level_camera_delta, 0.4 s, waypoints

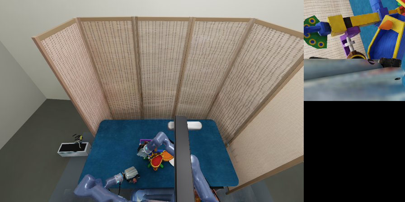R -42 1012 482, 27 44 86, -31 88 -35, 34, tips -33 84 130, -32 138 133, -28 83 92, -42 84 79, -72 97 93. L -146 1253 291, 26 88 -41, 84 0 54, 21, tips 17 83 123, 14 127 125, 15 85 84, 29 85 71, 58 99 87. Camera 1302, 0 72 70, 100 0 0

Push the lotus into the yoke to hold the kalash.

R492499499500500500466t500500500i500500500 L500500500500500500479t500499500i500500500l500500500
